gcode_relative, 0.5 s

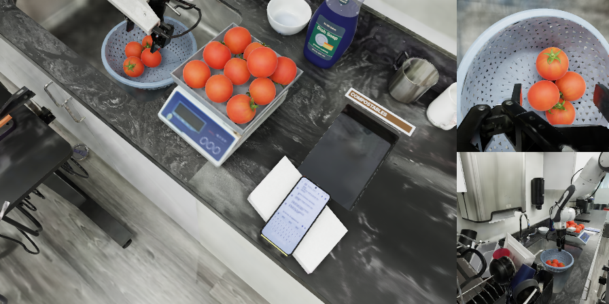R 496 -187 9, -22 23 -95, -3 97 24, 77. Camera 135 -717 672, 35 22 -91, 63 -78 6

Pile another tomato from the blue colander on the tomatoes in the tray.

G91 G1 X-3.3 Y8.8 Z-15.7 A0.8 B0.2 C1.8 S77.1
